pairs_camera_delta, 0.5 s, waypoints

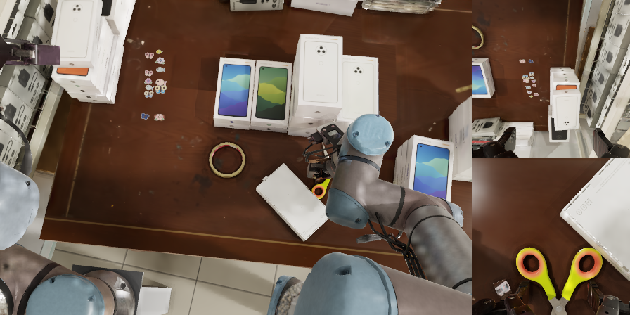R 233 53 1039, -1 30 95, -100 -9 2, 70. L -325 -163 659, 3 -22 98, -99 -10 1, 88. Camera 1015, 0 -30 -96

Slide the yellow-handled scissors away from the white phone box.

R: position x=+2 y=-3 z=-10 rotation rx=+0.1 ry=+0.3 rz=+0.4 grip=-41
